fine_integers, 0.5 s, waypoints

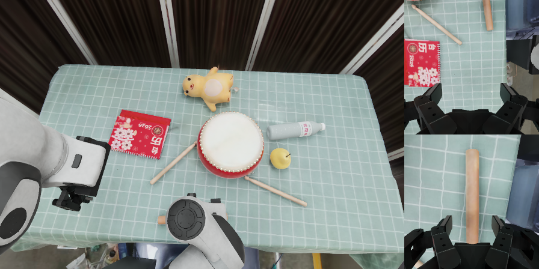R 266 18 84, 1 -1 -100, -99 -15 -1, 60. L 326 251 317, 0 1 -100, -100 3 0, 85. Camera 262 -3 827, 36 3 -93, 11 -99 1
26598,1815,8422,-23815,20478,-285,5956,32644,25094,31724,-21855,22479,100,8494

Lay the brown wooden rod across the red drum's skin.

26473,2225,3651,-23828,20556,-59,6000,32643,25094,31723,-21856,22479,101,8494
